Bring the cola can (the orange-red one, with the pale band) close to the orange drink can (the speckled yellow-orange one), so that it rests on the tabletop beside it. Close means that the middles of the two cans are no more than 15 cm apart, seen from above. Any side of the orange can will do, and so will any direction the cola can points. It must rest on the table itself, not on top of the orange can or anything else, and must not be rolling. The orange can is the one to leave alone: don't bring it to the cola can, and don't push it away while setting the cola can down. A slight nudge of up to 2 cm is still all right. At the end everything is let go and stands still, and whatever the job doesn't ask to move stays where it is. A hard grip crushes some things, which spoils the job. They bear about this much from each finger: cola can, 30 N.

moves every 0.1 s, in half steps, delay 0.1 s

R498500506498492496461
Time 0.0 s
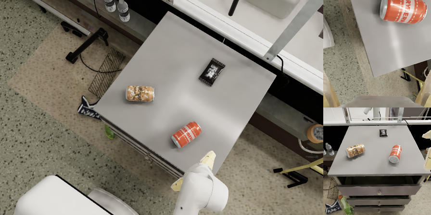C576 R529767262496595530425517436164e477725169

R497500515497482493460
R493500524497472491475
R493504529495466487494
R493504532495466487500
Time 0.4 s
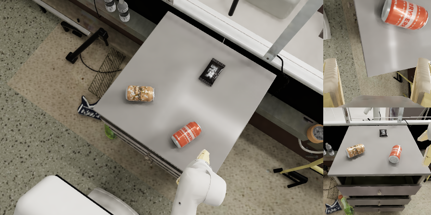C576 R529767265497596527438520424125e478725171

R492504533493466488500
R493506532495466487500
R490508532496464488500
R491508530495466487500
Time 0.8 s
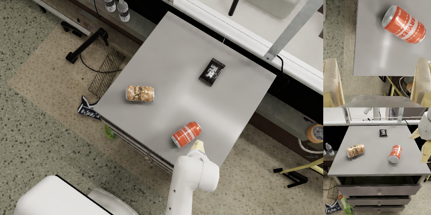C576 R528768271501597523461522410125e481726176

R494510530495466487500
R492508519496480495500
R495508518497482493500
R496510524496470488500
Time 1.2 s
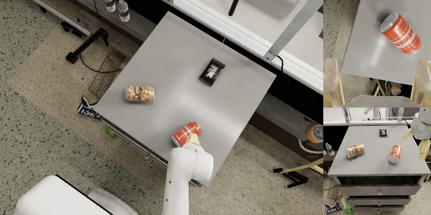C576 R527769275504598521482521404125e482726179

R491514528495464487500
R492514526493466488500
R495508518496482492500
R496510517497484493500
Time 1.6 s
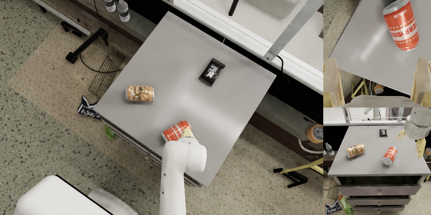C576 R526771280508598518506518402125e483726182

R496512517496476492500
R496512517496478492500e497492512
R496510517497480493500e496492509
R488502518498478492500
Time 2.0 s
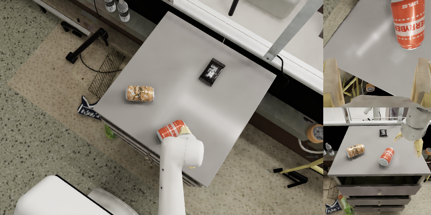C576 R526774282511598517521514403125e484726184

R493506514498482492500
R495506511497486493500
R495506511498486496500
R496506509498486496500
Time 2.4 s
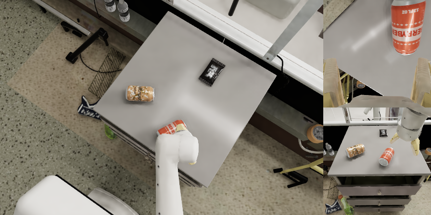C576 R525775285514598517534511407125e483726185

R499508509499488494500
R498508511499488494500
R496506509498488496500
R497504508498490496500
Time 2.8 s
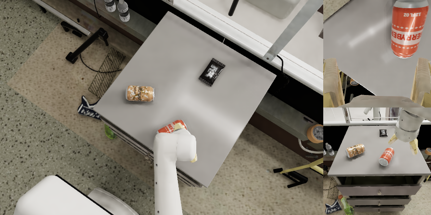C576 R524776287515597517543509410125e483726185

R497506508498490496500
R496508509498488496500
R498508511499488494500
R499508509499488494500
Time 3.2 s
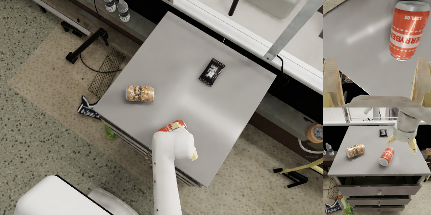C576 R524777288517597517550506414125e484726186

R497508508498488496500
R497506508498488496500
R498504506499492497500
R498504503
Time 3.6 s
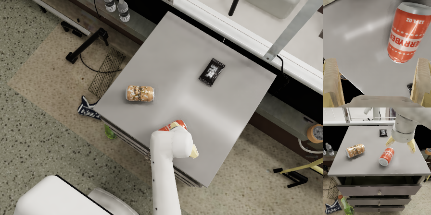C576 R524779289519597517557503418125e484726186

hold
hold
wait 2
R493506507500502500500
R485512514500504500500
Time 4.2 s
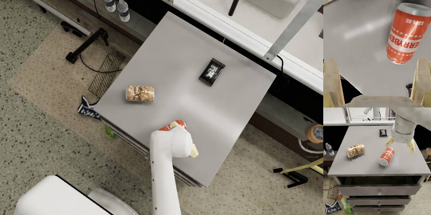C576 R523779290519597517557503418125e484726186

R480516518499504502500
R487512513
R489514512500502500500
R485518514500506500500
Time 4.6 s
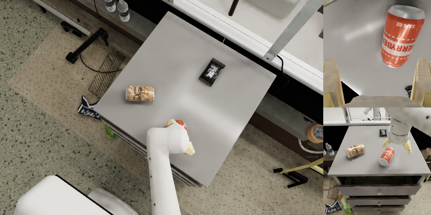C576 R521781292519597517555504416125e484726188

R482520517
R480520518499504502500
R485516514
R488518514499502502500
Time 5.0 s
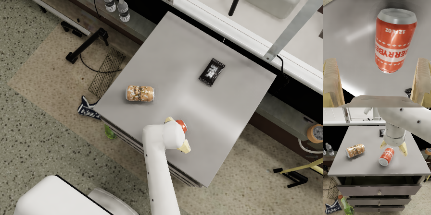C576 R517785295519597516551504414125e485726190

R489520512500504500500
R489522512
R489518509499502502500
R490516510499504502500
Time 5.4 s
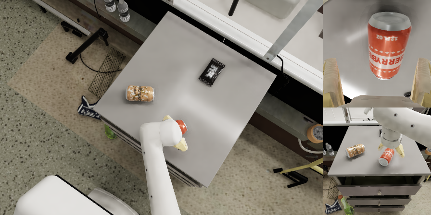C576 R516788297519597516549504413125e485727192

R490516510
R493512507
R495512504
R497514505500502500500
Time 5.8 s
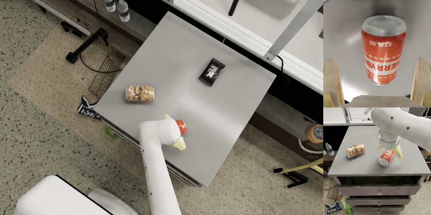C576 R514791299519597515548504412125e486727194

R498514503
R498512503
R498510503
R498510503
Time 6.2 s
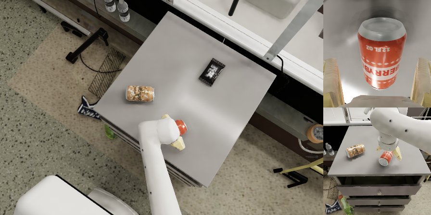C576 R514793299519597515547504412125e486727194

R498512503
R498512503
R499512502
R499510502
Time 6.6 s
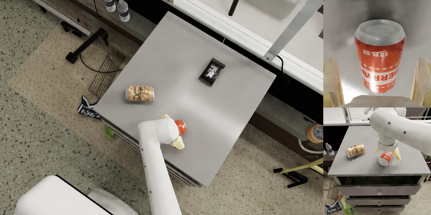C576 R513795300519597515547504412125e486727195

R499510502
R499512502499502502500
R499512502
R500508500
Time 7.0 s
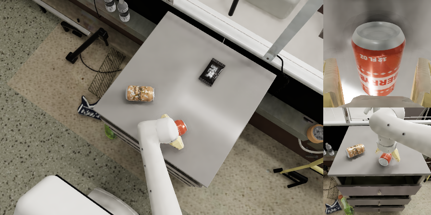C576 R513797300519597515547504412125e486727195

hold
hold
hold
R500502500500500500460
R500502500500500500460
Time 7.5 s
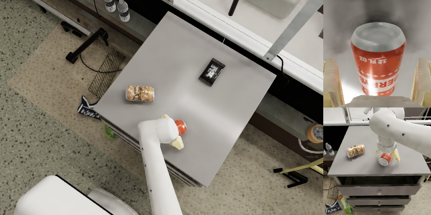C576 R513797300519597515547504412117e486727195

R500500500500500500460
R500500500500500500468
R500500500500500500481
R500500500500500500493
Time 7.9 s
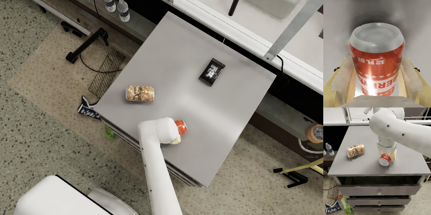C576 R513797300519597515547504412066e486727195

R500500500500500500493
R500500500500500500494
R496478502500500500504
R491456503
R479440510
R471432511
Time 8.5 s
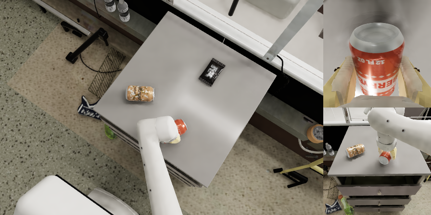C576 R512792300519597514546503411066e486727196

R479456510
R491484506
hold
hold
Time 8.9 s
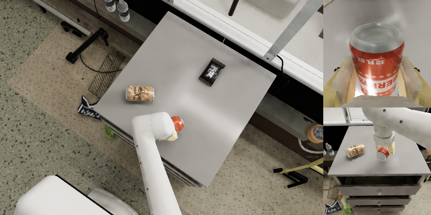C576 R509785302519597514547504412066e486727197

hold
R488494504
R477492509500496500500
R471492511500492500500
R472492510500494500500
R472496510500494500500
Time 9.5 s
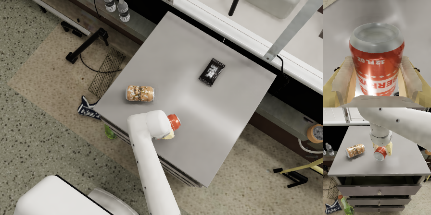C576 R505784303518597515549504413066e486727198

R471498511500494500500
R471500511500494500500
R472500510500494500500
R472500510501494498500
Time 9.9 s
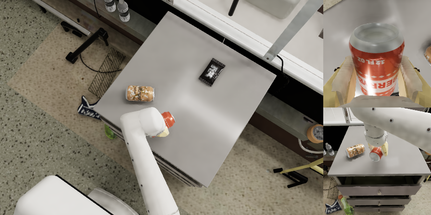C576 R499784305518597515552504415066e485727199

R470500509501494498500
R477498509500494500500
R479502510500494500500
R474508509500494500500
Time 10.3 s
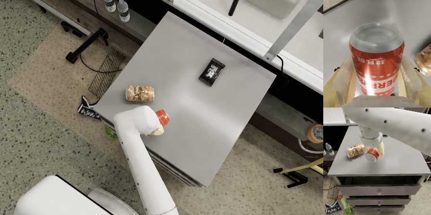C576 R494783307517597516555504417066e485727200

R472512510500494500500
R472510510500494500500
R473510511500494500500
R473510511500494500500
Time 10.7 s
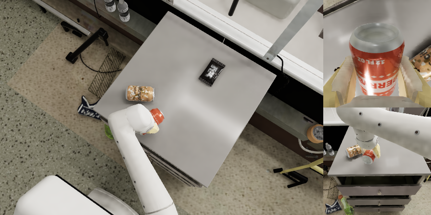C576 R489785309516597517558504419066e485727202

R479508510500494500500
R486514507
R489520505
R491520503
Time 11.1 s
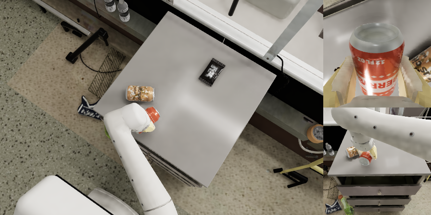C576 R485787310516597518561505421066e485727203

R492518504
R494516506
R495516504
R493514503e494494501
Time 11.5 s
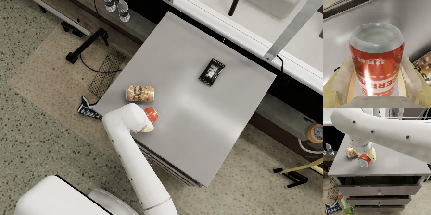C576 R483790311516597518561505421066e485727204

R493514503e494492501
R489502505
R493502503
R500508500
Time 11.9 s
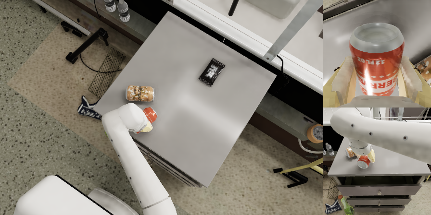C576 R483793311516597517561504421066e484726204

R500510500
R500510500
R500512500
R501512498
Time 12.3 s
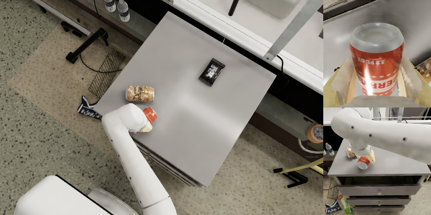C576 R482794311516597518561505421066e484726204

R503512499
R502512501
R502512501
R502512501
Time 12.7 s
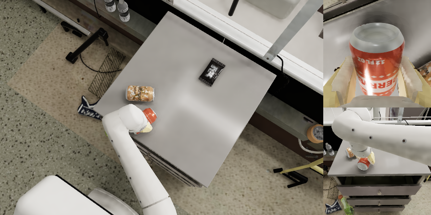C576 R482796311516597518561505421066e484726204

R503508499
R503504499
hold
hold
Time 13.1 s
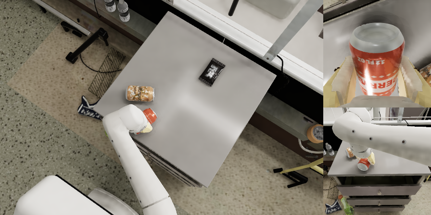C576 R482797311516597518561505421066e484726204

R500502500501500498520
R500502500500500500520
R500500500500500500512
hold
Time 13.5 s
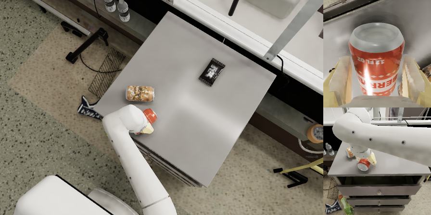C576 R482797311516597518561504421084e484726204

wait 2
R496474495
R491450492
R480420491
R476404489
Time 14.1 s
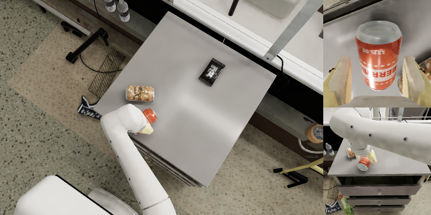C576 R482791309517597517560504420085e484726203

R477406492
R477414492
R483452496
R492486502
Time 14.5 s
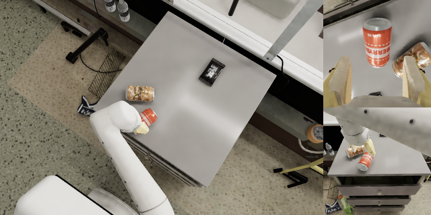C576 R478773307517597517560504420085e483725203

hold
hold
hold
hold
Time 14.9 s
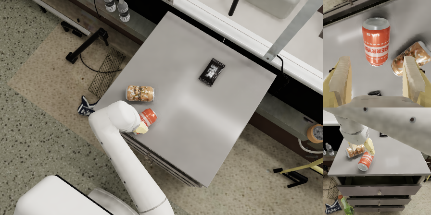C576 R478773307516597518560504420085e483725203

hold
hold
hold
hold
